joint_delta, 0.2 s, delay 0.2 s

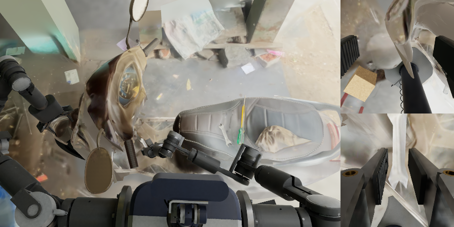R joints -60 109 26 -70 9 73 35, 377 174 265, 33 33 -88, 55 -83 -10, 22. L joints 3 35 -34 -101 85 -121 93, 345 482 625, 0 0 -100, 65 -76 0, 74. Camera -47 34 1623, 42 2 -91, 4 -100 0

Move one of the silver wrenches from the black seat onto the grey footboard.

R416486526668430265443495
